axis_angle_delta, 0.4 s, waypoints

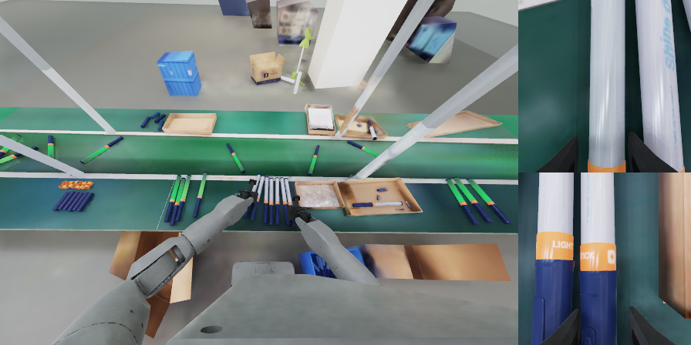R 446 -165 26, 48 2 -88, 4 -100 0, 35. L 548 93 26, 46 -13 -88, -26 -96 1, 35. Base. Head 0 57. Camera 158 59 914, 54 -1 -84, 0 -100 2

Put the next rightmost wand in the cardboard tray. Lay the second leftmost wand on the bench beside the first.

right position: 0.2 0.6 -0.7; rotation: 0.37 0.33 0.87 0.4
left position: 0.3 -0.5 -0.6; rotation: 0.32 -0.28 -0.91 0.5; gripper: 3.5
base: 0.0 0.0 0.0
